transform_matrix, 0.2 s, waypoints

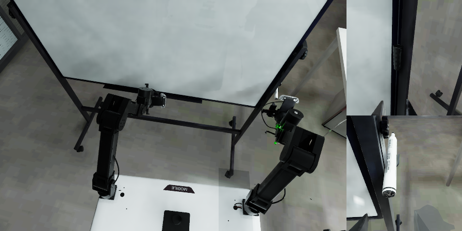R 479 -451 104, 94 -10 -33, -11 -99 -1, 39. L 546 210 -18, 79 -5 -61, -61 -2 -79, 22. Camera -159 25 980, 51 3 -86, 10 -99 2
right matrix: 0.330 -0.113 0.937 0.479 -0.047 -0.994 -0.104 -0.451 0.943 -0.009 -0.333 0.104; gripper: 0.039
left matrix: -0.026 -0.614 0.789 0.546 -0.998 -0.023 -0.051 0.210 0.050 -0.789 -0.613 -0.018; gripper: 0.022

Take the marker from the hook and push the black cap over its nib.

right gripper: 0.038
left matrix: -0.044 -0.623 0.781 0.551 -0.999 0.015 -0.044 0.207 0.016 -0.782 -0.623 -0.022; gripper: 0.021
